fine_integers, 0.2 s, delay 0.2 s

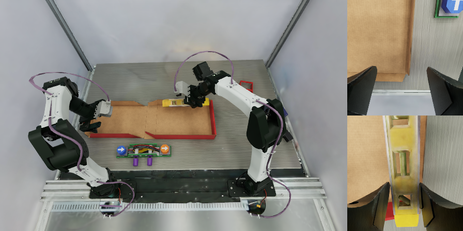R 396 -65 112, 20 48 -85, 98 -2 22, 43. L 270 378 135, 0 -41 -91, -100 -1 1, 80. Camera -112 24 853, 50 1 -87, -1 -100 -2
39562,-6456,11179,-19836,-20485,-7461,4267,27013,37776,13485,20001,-19687,4259,7986

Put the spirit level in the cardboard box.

39637,-6773,6425,-19947,-20456,-7541,0,27028,37756,13496,20001,-19687,4259,8036
